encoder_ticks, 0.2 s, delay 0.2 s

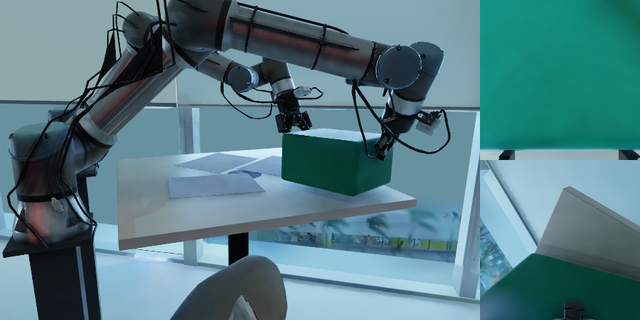R joints 65 -41 55 -101 -56 -143, 833 -358 121, 19 53 -83, -84 -34 -41, 0. L joints 58 -49 73 -134 -104 -146, 730 -95 118, 15 -39 -91, -93 -37 1, 87. Camera 131 -1109 331, 34 91 -23, 94 -35 0
2785,1582,2677,902,1412,417,0,2708,1487,2883,522,861,383,87

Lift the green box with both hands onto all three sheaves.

2786,1580,2677,905,1414,417,0,2706,1480,2883,518,864,387,88
